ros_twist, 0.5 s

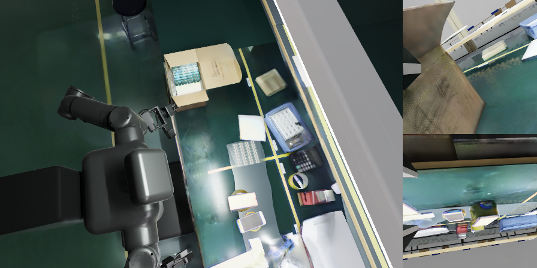R 96 -307 82, 91 24 -34, 37 -9 93, 58. L 210 406 194, 83 47 -31, -50 34 -80, 0. Camera 197 -114 1213, 7 31 -95, 98 -22 0

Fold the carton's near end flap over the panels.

right_twist: {linear: {x: 0.000, y: 0.000, z: 0.000}, angular: {x: 0.00, y: 0.00, z: 0.00}}
right_gripper: {position: 0.059}
left_twist: {linear: {x: 0.005, y: 0.085, z: 0.087}, angular: {x: -0.05, y: 0.06, z: 0.46}}
left_gripper: {position: 0.000}
